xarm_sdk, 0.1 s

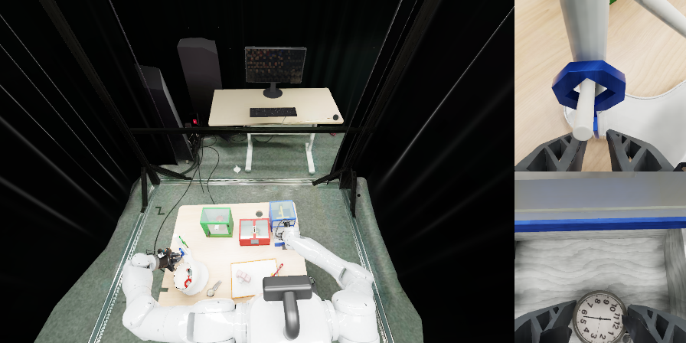R 452 -100 39, 42 0 -91, 0 -100 0, 39. L 354 512 48, 42 -46 -78, -74 -67 0, 14. Camera -57 72 1274, 64 -1 -77, -3 -100 -1
right.set_servo_cartesian([452.3, -99.9, 39.3, -180.0, -25.0, 0.0])
right.set_gripper_position(418)
left.set_servo_cartesian([354.3, 512.0, 48.3, -180.0, -38.3, -47.9])
left.set_gripper_position(150)

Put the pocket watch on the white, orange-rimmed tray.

right.set_servo_cartesian([452.0, -101.3, 40.0, -179.8, -25.0, 0.0])
right.set_gripper_position(351)
left.set_servo_cartesian([354.3, 513.6, 49.8, -179.7, -38.5, -48.0])
left.set_gripper_position(154)
